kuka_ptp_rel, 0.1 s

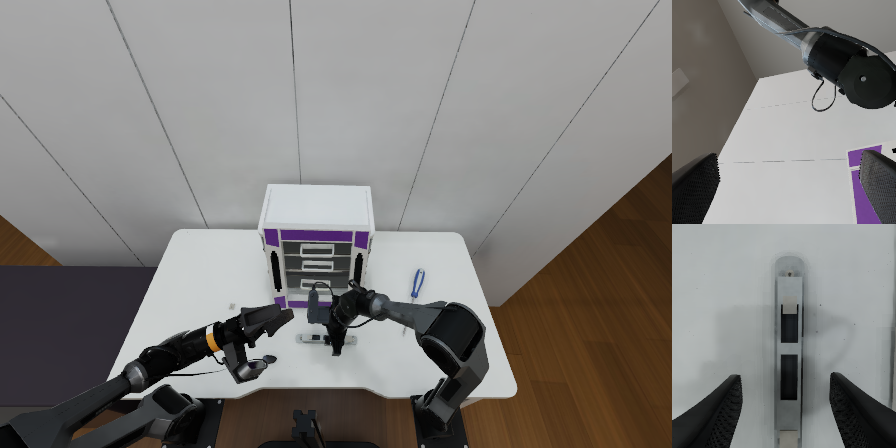R joints 43 99 -50 17 35 -56, 199 -46 74, 0 28 -96, 100 -2 0, 55. L joints -30 57 -16 49 -64 66, 139 54 353, 28 -92 28, 30 -19 -93, 79. Camera -109 -36 935, 65 -4 -76, -2 -100 3

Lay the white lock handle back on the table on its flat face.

R: PTP_REL {A1 -0.15, A2 -1.35, A3 -0.47, A4 -0.44, A5 1.75, A6 0.51}
R: GRIP(55.1)
L: GRIP(80.1)
